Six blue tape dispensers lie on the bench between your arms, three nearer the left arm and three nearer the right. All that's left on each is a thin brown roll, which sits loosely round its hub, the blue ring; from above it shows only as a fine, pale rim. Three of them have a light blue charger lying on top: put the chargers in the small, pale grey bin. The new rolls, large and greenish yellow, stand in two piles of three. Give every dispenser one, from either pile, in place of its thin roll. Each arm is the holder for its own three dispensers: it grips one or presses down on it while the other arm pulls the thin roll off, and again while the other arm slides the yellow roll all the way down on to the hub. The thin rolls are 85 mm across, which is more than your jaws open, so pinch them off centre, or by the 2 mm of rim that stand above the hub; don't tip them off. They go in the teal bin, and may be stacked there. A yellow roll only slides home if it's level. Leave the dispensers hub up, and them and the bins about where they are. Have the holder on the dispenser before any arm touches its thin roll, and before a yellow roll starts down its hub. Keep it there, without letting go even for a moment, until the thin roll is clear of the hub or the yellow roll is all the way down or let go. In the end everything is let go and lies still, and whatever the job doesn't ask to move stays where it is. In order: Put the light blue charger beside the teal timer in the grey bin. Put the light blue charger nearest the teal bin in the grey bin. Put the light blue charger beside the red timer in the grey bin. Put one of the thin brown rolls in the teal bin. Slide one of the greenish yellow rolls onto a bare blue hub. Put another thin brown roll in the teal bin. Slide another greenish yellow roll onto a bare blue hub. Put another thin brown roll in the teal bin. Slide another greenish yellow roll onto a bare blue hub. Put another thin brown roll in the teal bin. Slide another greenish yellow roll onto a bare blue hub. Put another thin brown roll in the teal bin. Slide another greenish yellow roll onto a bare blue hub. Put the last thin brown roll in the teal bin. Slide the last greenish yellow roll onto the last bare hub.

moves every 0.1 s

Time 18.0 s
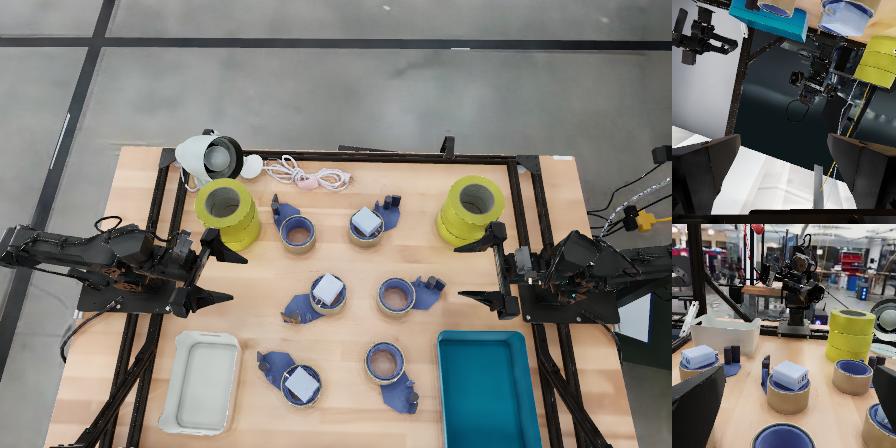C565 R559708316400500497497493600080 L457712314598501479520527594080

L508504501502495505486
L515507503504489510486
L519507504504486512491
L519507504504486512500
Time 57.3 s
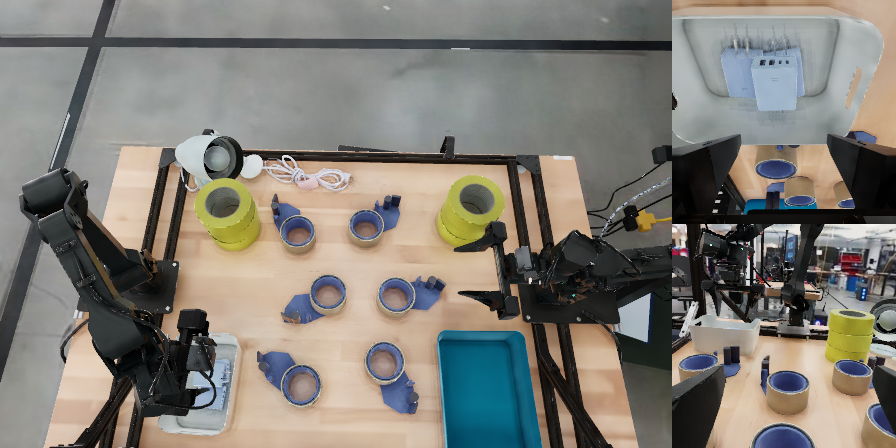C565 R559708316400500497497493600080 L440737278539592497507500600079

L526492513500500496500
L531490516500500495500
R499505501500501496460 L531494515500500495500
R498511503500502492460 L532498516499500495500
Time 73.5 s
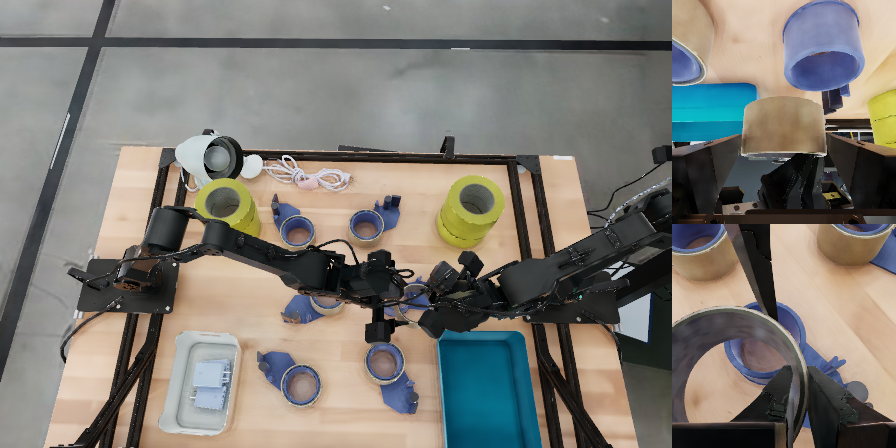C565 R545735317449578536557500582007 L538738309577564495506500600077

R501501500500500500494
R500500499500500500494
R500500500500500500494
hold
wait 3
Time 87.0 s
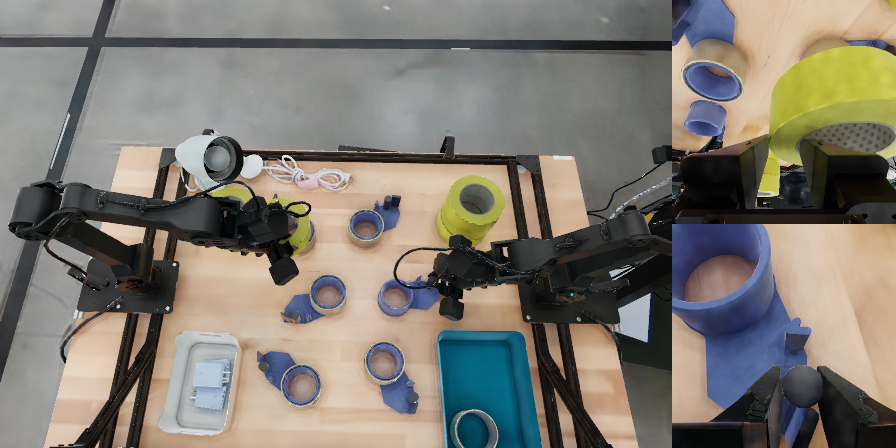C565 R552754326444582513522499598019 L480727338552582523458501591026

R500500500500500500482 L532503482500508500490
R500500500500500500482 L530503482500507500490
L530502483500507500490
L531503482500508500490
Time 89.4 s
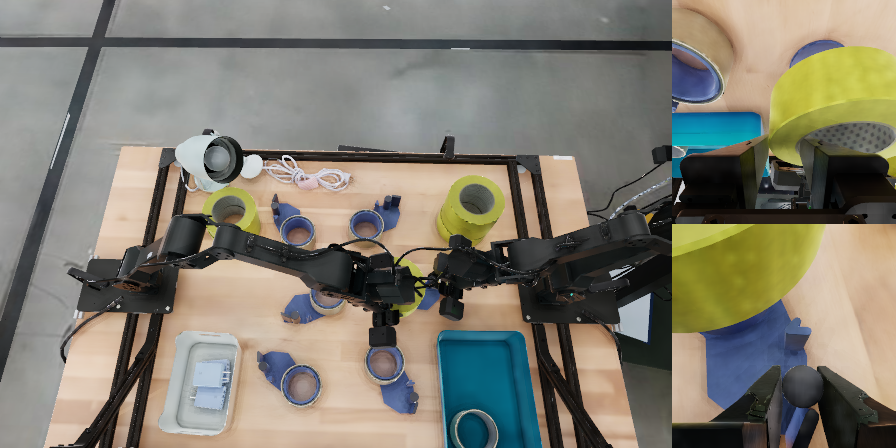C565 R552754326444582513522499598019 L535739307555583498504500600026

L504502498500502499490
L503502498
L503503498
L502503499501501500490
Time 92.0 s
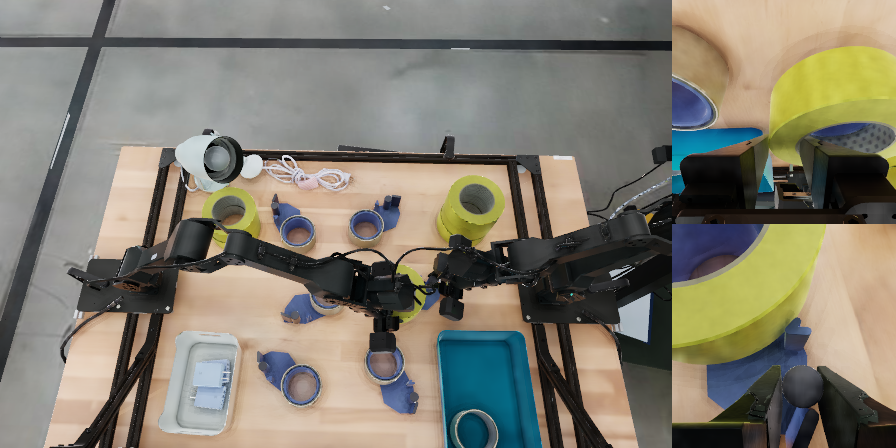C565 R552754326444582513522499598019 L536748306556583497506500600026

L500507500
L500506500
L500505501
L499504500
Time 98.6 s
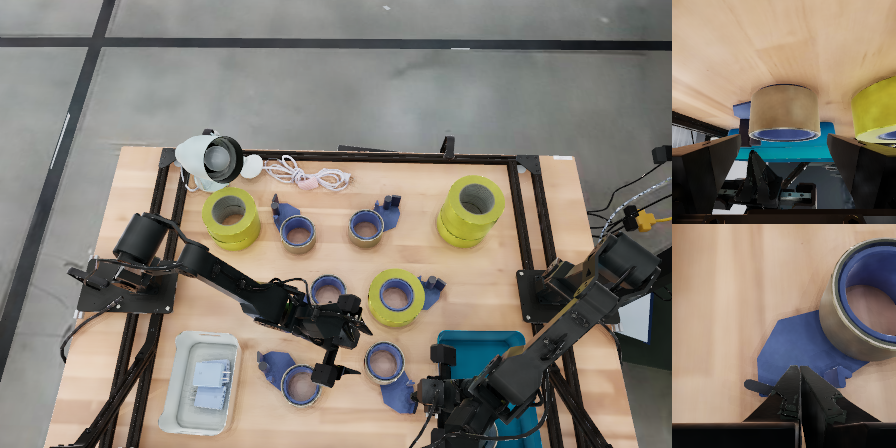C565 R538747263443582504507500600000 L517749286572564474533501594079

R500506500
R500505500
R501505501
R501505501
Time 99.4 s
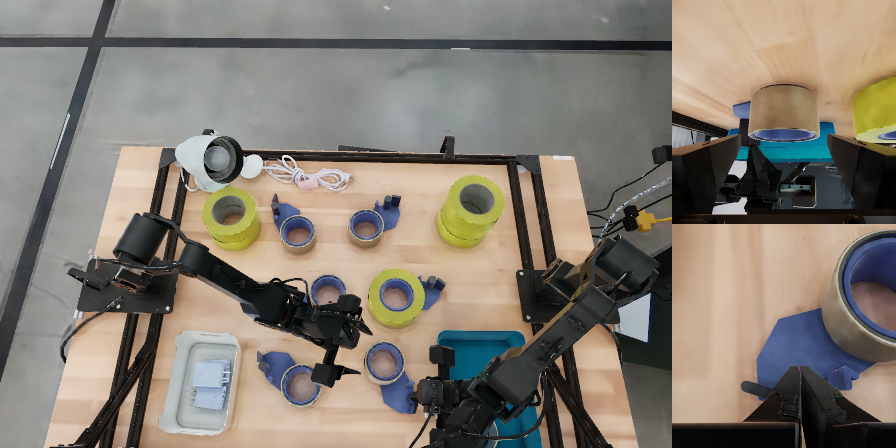C565 R537749263441581504508500600000 L517749286572564474533501594079

R502505502
R502504502
R502504502
R502505502
R502504501
R502504501
R502504502
R502504502
R502505502
R502504501
R502504502
R502504501
R502504501
R501504502
R501504502 L506507499501499500500
R502504502 L512512496501498500500
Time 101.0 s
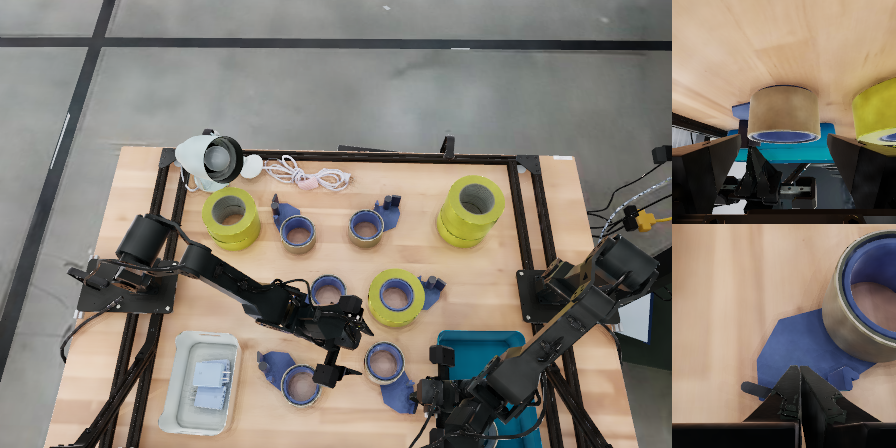C565 R537749263441580504508501600000 L518751286572564475533500594079

R502504502 L515515495
R501504502 L515515496
R502504502 L509509498
R502504502 L503503500
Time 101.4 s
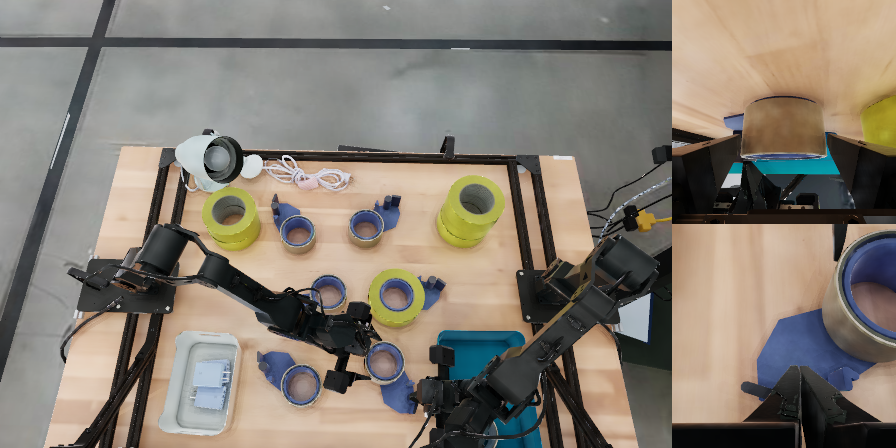C565 R537749263441580504508501600000 L522756284573564476532500595079

R502505501
R502505502
R502505502 L500500500500500500460
R502504502 L500500500500500500460
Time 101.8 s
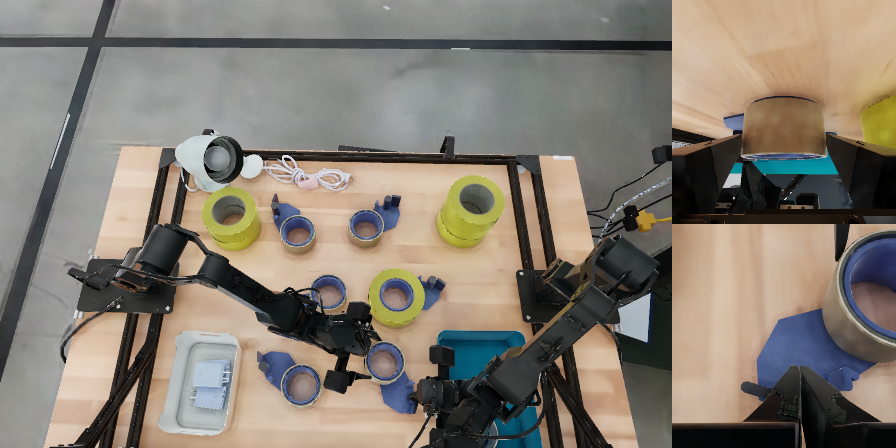C565 R537749263441580504508501600000 L522756284573564476532500595076

R502503502 L500500500500500500460
R502504501 L500499500499500500460
R502504502 L500500500500500500460
R502504502 L500492500
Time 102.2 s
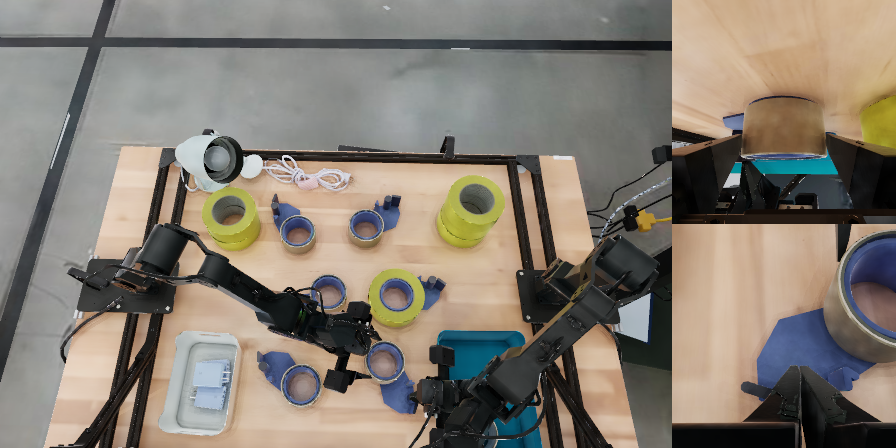C565 R537749263441580504508501600000 L522755285573564476532500595076

R502505502 L500484499
R502504502 L500479500
R502504502 L500478500
R502504502 L499479500
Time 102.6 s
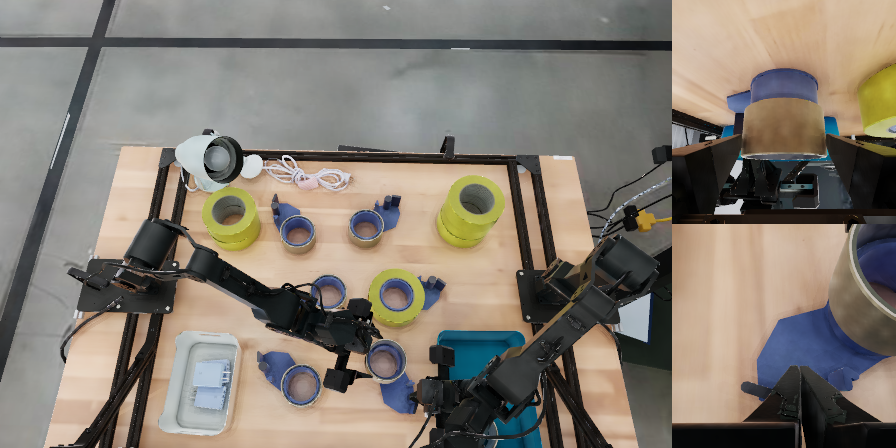C565 R537749263441580504508501600000 L522748284573564476532500595076

R502504502 L499478500
R501504502 L500478500
R502505502 L500479500
R502504501 L499489500
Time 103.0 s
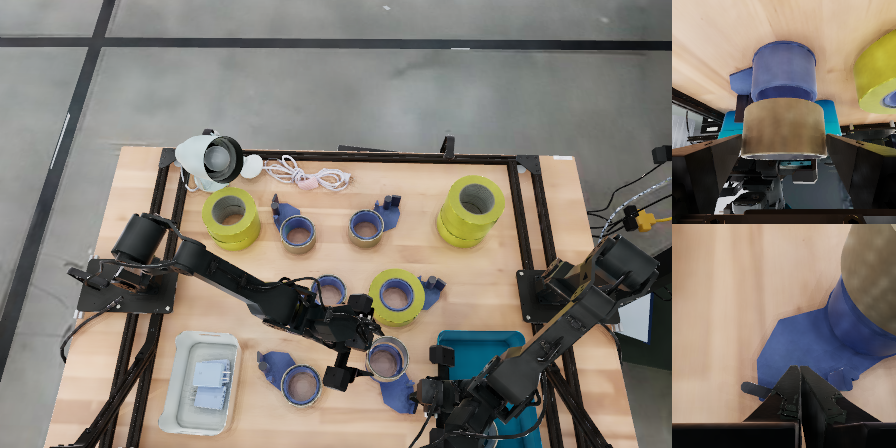C565 R537749263441580504508501600000 L522740284573564476532500595076

R502504501 L500496501
R502504502
R502504502
R502504502
R502504502
R502504501
R502504502
R502505502
R502504502
R501503501
R502504502
R502504502
R502505502
R502504502
R502504502
R502504502
R502504502
R502505501
R502505502
R502504502
R502494502
R502485502
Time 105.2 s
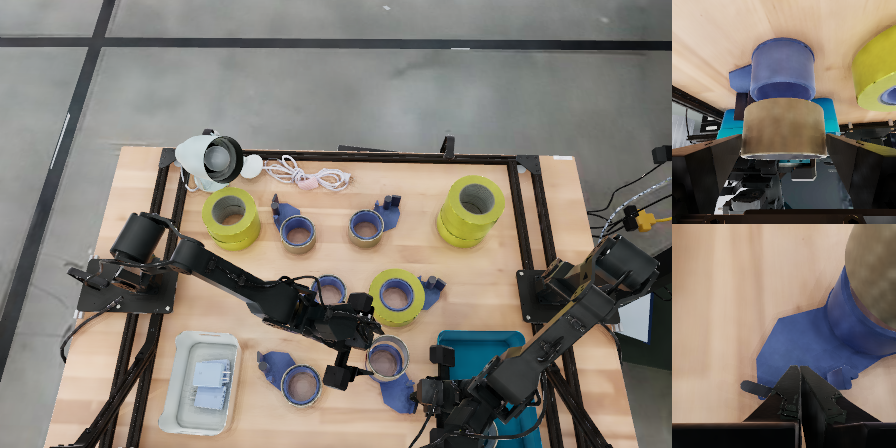C565 R538749263442581504507500600000 L522739285573564476531500595076

R505473503500506500500
R508467505500513502500
R507477504500511502500
R512481510500511502536
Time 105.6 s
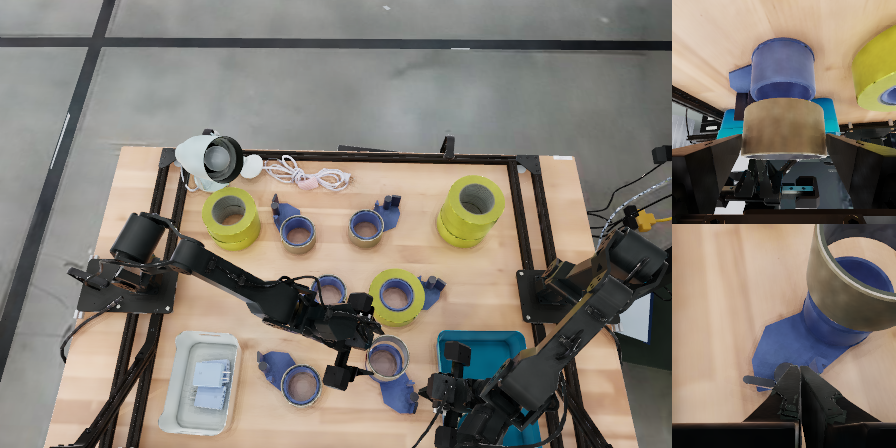C565 R541738265442580512521500598004 L522739285573564476531500595076

R517478515500513502536
R514481513500512501528
R510486519501512501509
R508486527501514502500
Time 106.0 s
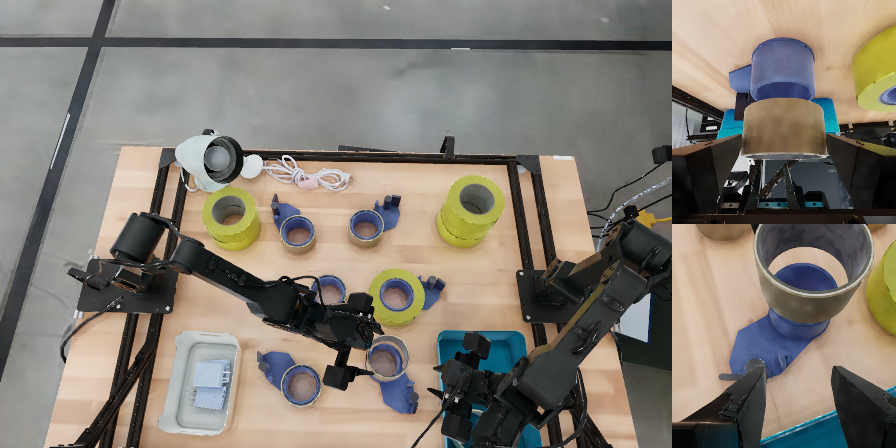C565 R545731272443579523537500593035 L522739285573564476531500595076

R508489522501511501500
R499493520500510501500 L508499497500495501490
R493494520500510501500 L515497493500492501490
R492494522501511501500 L517496493500491500490
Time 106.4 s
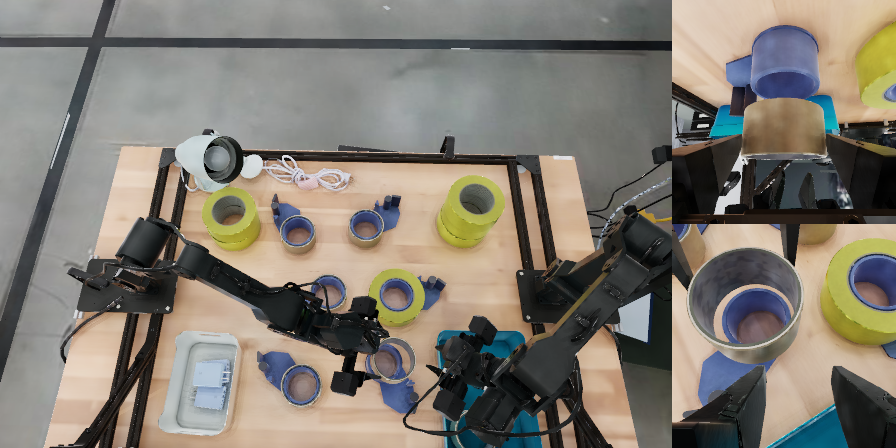C565 R545728282446577532551500586035 L526738283574565481525500597076

R494496515501508501500 L512499496500493500490
R495499509501505501500 L511498497499494500490
R496501506500503501500 L510498496500495501490
R497502505500503500500 L509499497500496501490
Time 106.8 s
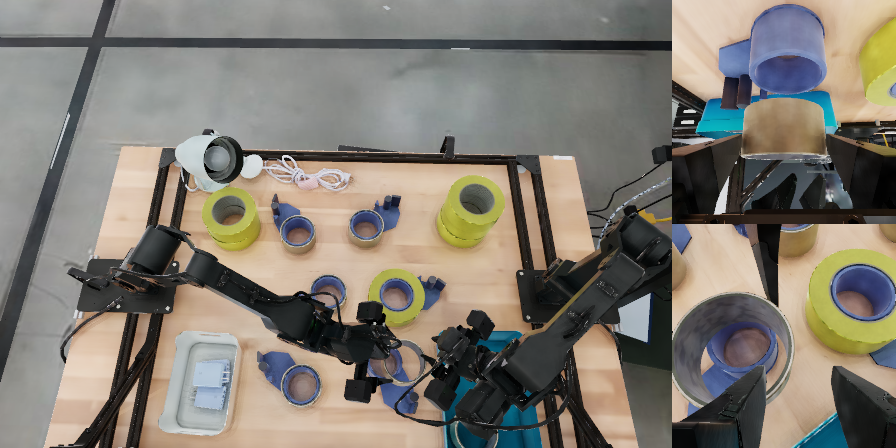C565 R543727286447577537557500582035 L530738281575565487518500598076

R497502503 L508499497500497500490
R497501502500502500500 L506500498500497500490
R498500502 L505499498
R498500502 L505499499500497500490
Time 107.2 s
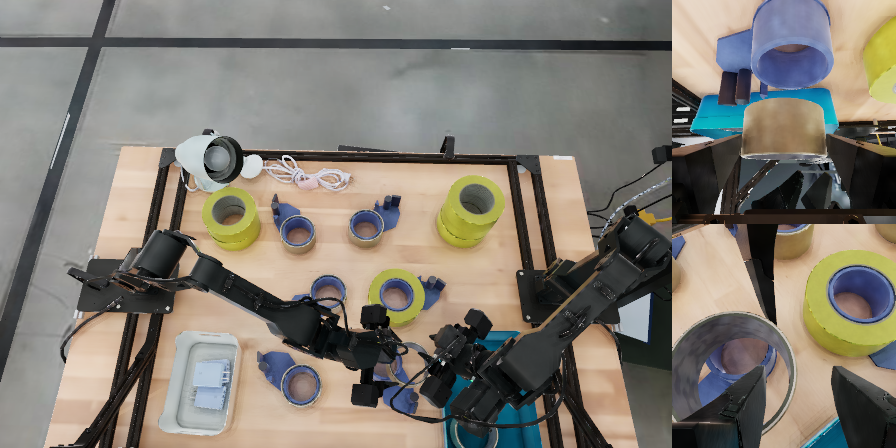C565 R542727287448577538559500581035 L533738280575565489515500599076

R498501503501501500500 L505499499
R498501502500502501500 L504500498500497500490
R498501501 L503501499
L502500501
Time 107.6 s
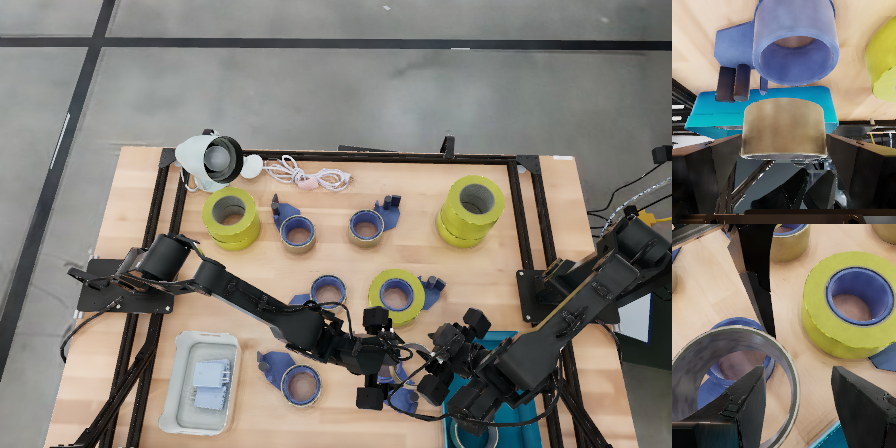C565 R541728287448576539561501579035 L534738279575565492512499599076

hold
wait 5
R501506500
R500510500500500499500
R500511499
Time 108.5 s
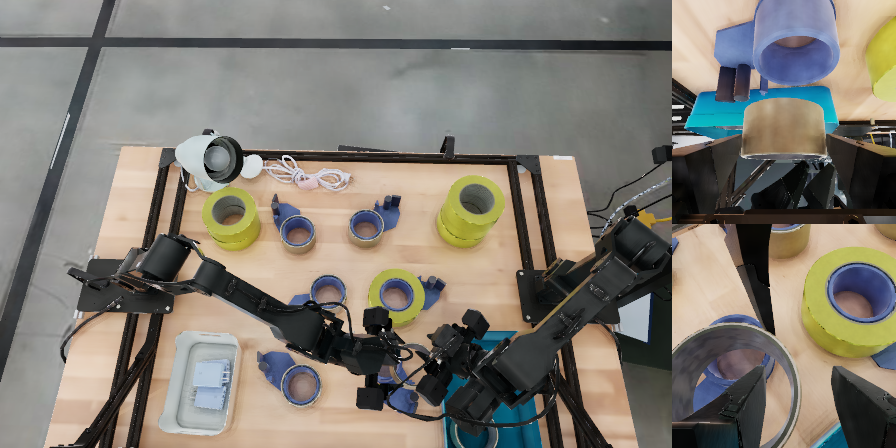C565 R541730287449576539561500579035 L534738279575565492511500599076

R500506499
R501505500
R500505500
R500506501
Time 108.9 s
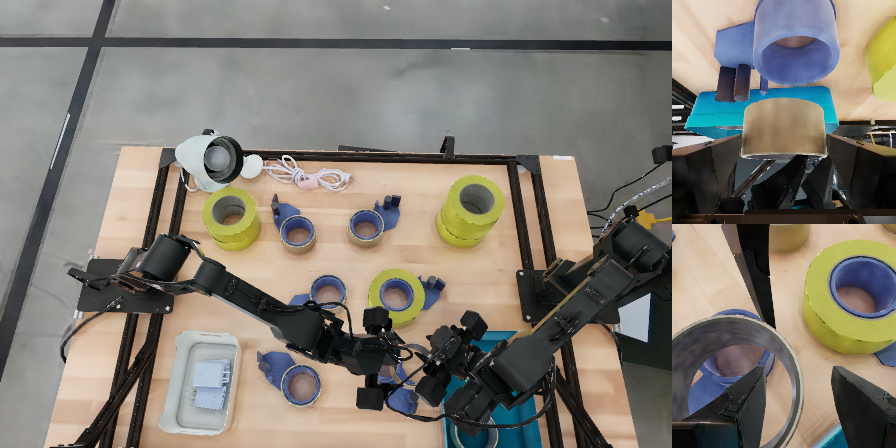C565 R541732287449577539561500580035 L534738279575565492511500599076

R500506501
R501505500
R501505500
R500503499
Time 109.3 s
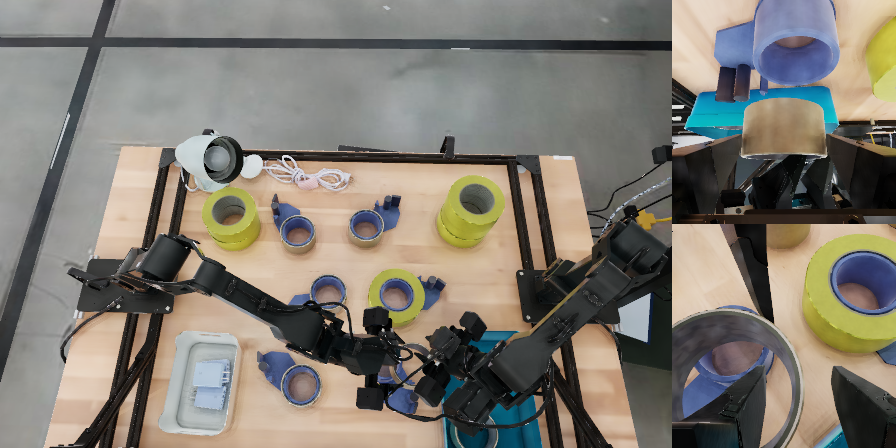C565 R541734287449577539561500580035 L534738279575565492511500599076

R500502501
hold
R500501501500500499465
R500500500500500500465
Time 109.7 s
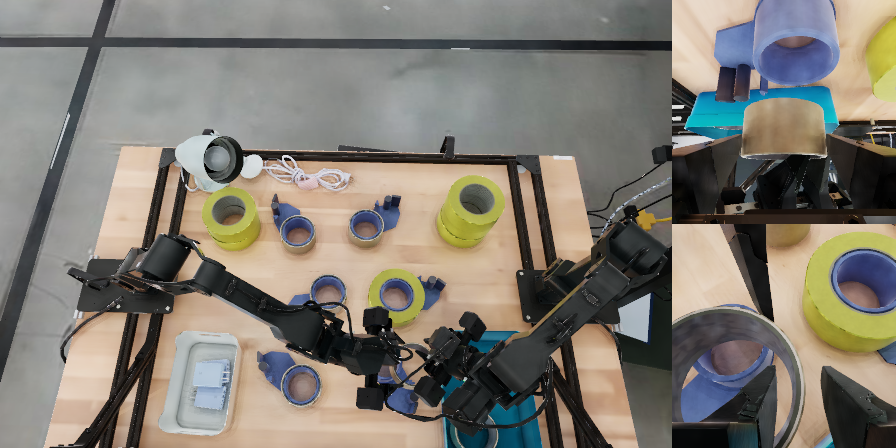C565 R541735287449577539561500579016 L534738279575565492511499599076

R500499500500500500477
R500500500500500500494
R501500500500499499494
R501500500500500500494
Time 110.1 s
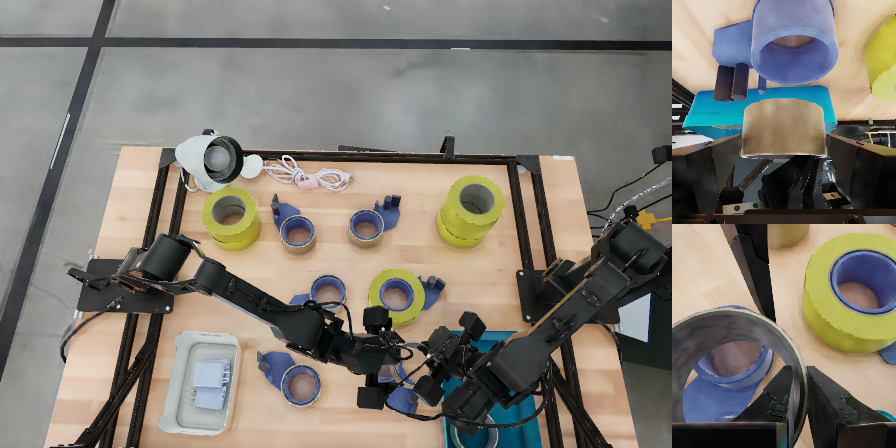C565 R541735288449577539561500579007 L534737280576565492511500599076

hold
hold
hold
hold
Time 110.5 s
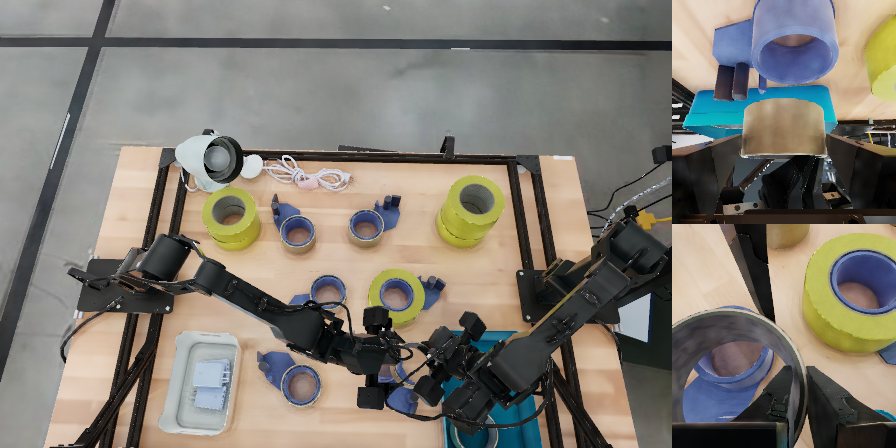C565 R541735288449577539561500579007 L534737280576565492511500599076

L500501501500500501514
L500500500500501500505
hold
hold
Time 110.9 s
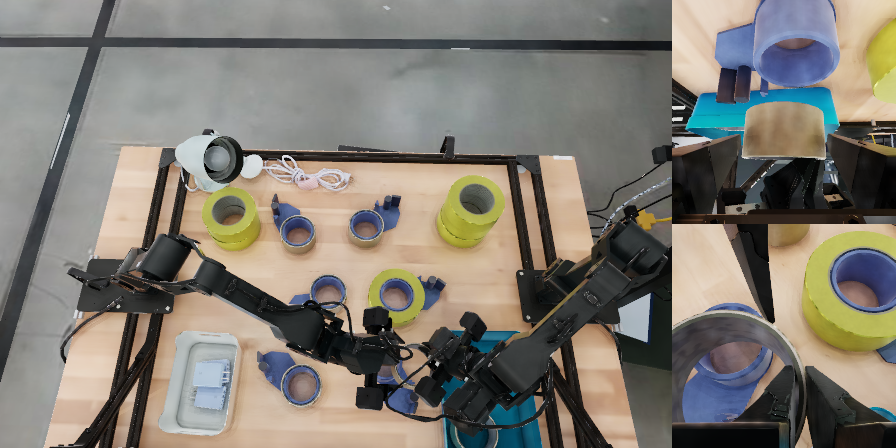C565 R542735287449577539561500580006 L534738279575565491512500599079

hold
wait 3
R504496496500492500495
R509494494500484500495
R511494493501479500495
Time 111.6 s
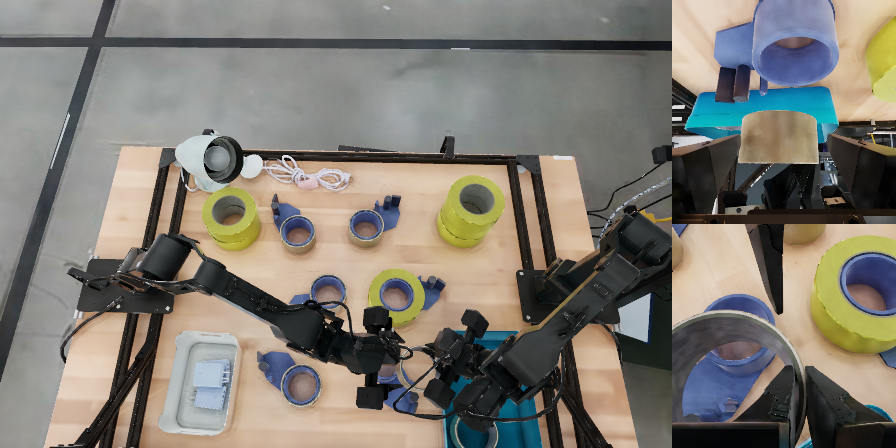C565 R544733285444577532549500587006 L534738279575565491512500599079

R512494492501480500495
R512495492501480500495
R513496492501480500495
R513497493501480500495
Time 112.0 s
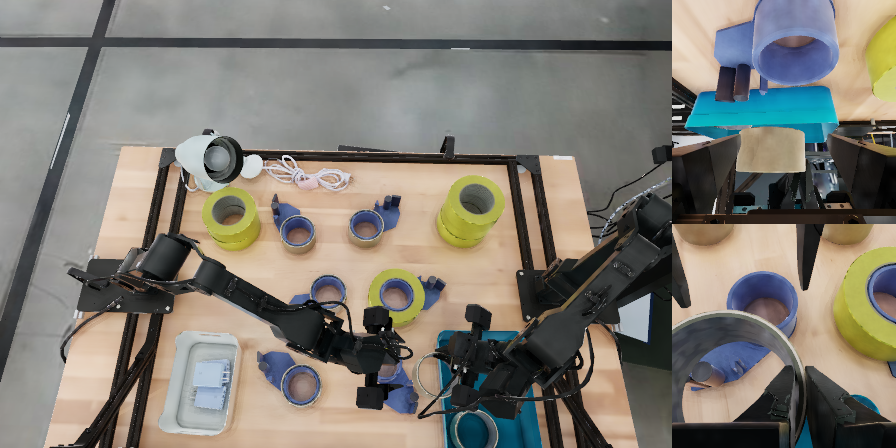C565 R549731282438577516523499597006 L534738279575565491512500599079

R514498493501480500495
R514498492500480500495 L492494501
R514499492501480500495 L484487501
R514499492501479500495 L475482505500498501500
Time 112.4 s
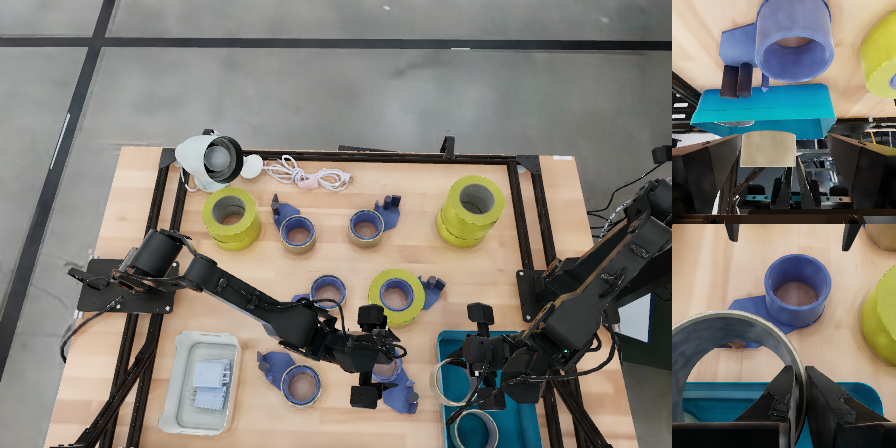C565 R555730278436577498496499600006 L530734280575565491512500599079

R514500493501480500495 L471482508500495502500
R508501496500488500495 L481489506500496502500
R506500496500491500495 L482495511500496502469
R508500495500489500495 L477497520500494502469
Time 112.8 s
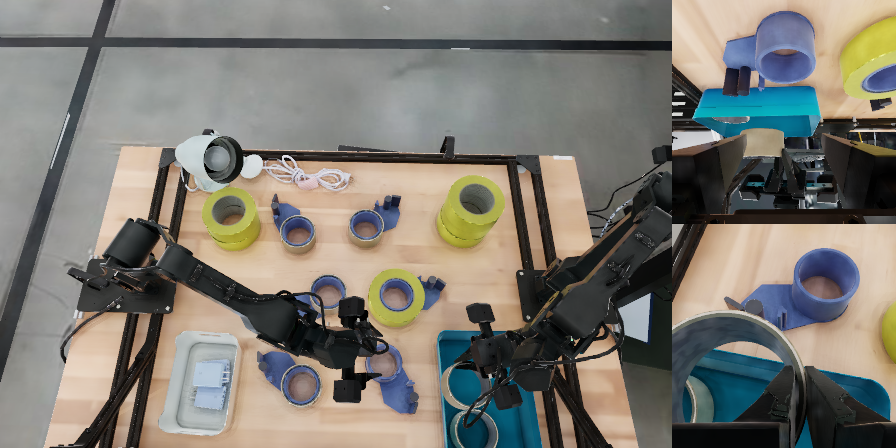C565 R558730275438577487478499598006 L521729284574567496506500600060

R510500495501486501495 L472496525500492503480
R506501497501492500495 L483497516500495502500
R506502498501492500495 L483500517500495502500
R507501496500490500495 L478501523500494502500
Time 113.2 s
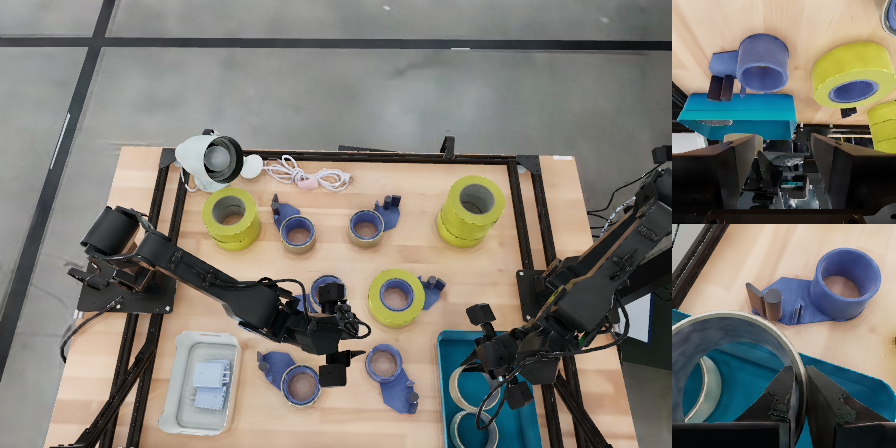C565 R562730274440577479465498593006 L513728291573569502497500600049

R509501495500487500495 L474500528500492502500
R506500496500492500495 L483501518500495502500
R506501497500492500495 L483501518500495502500
R507502496500489501495 L478502524499494502500
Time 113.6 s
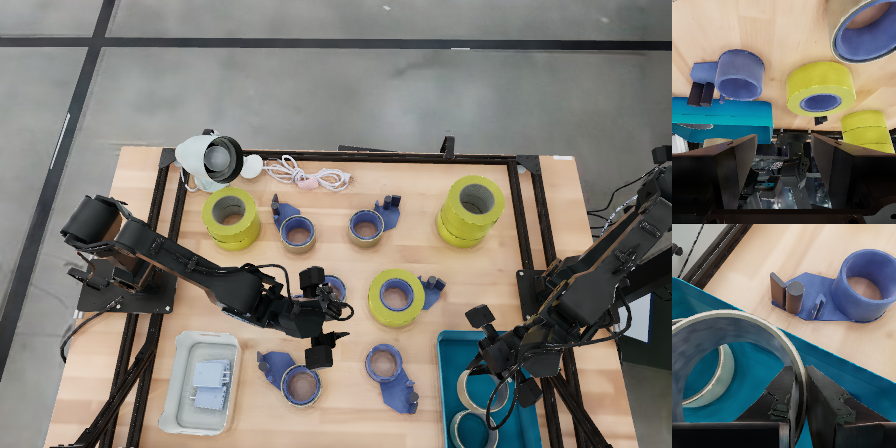C565 R565731272443577471452499588006 L505727300571570508489500599049

R509502495501487501495 L474502529499492503500
R506502497501491500495 L483502518500495502500
R506501498500492500495 L483502518500495502500
R508502497500489500495 L478502523500494502500
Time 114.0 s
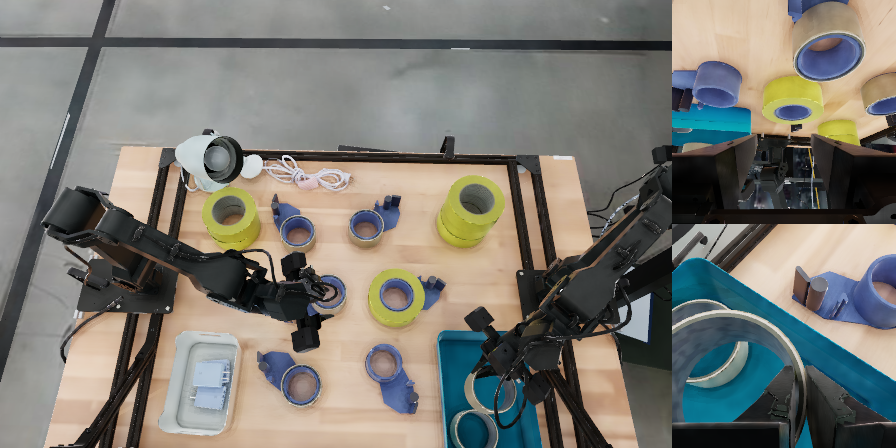C565 R568731270448577463440498580006 L497728308568572513481500598049

R510503495501487500495 L474502528500493503500
R506502497501492500495 L483502518500495502500
R505503497500492500495 L483502518499495501500
R507504496500489501495 L478502523499493501500
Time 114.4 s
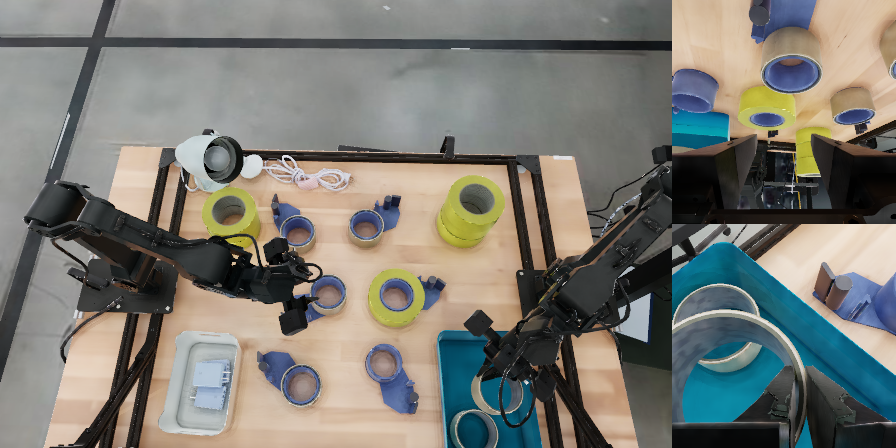C565 R571732269453577457430498571006 L489728317565574518473501596049

R509504495500486501495 L473502528499492503500
R506503497501491500495 L483502517500495502500
R505504497501492500495 L483502518500495502500
R506505496500490500495 L478503522499494502500
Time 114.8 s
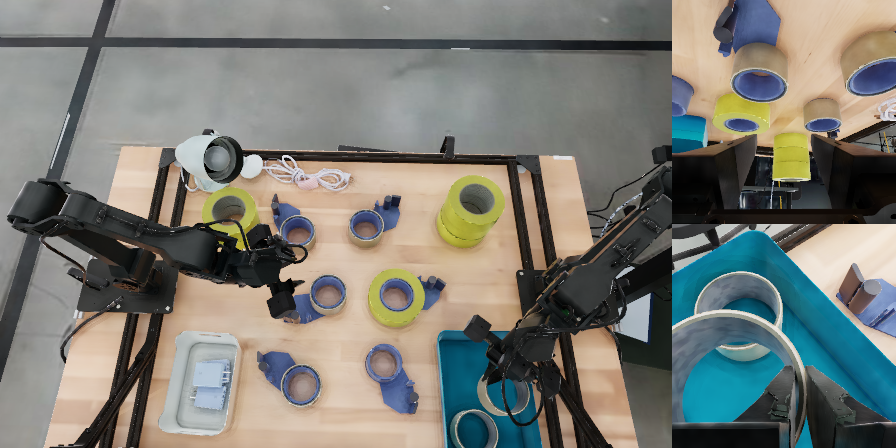C565 R574733267460577451421497561006 L480728325562575523465500594049

R508508497500487500495 L473502528499493502500
R506505498500491500495 L483502517499495502500
R504506498501491500495 L482502518499495502500
R503508498501490500495 L478502522499494502500
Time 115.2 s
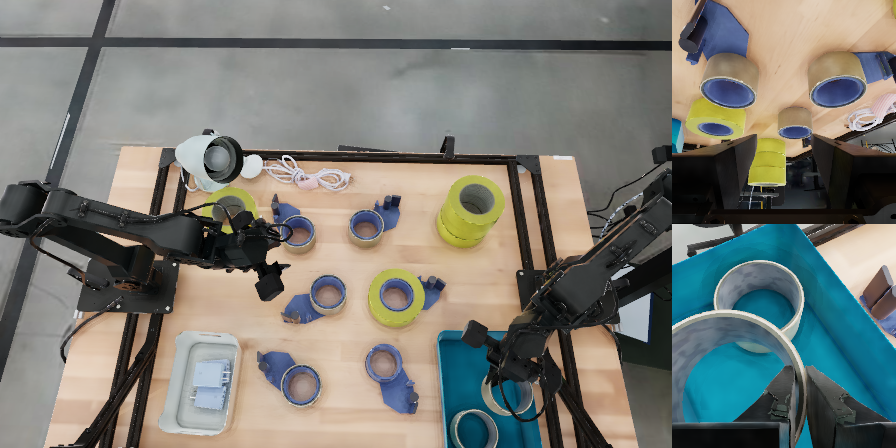C565 R576736266467577446413498549006 L472729334558577527457501590049

R504509497500487501495 L473503528499493502500
R503506498500492500495 L482502517499495501500
R500509499500495500495 L482503517499495501500
R499513499500496500495 L478504521499494502500
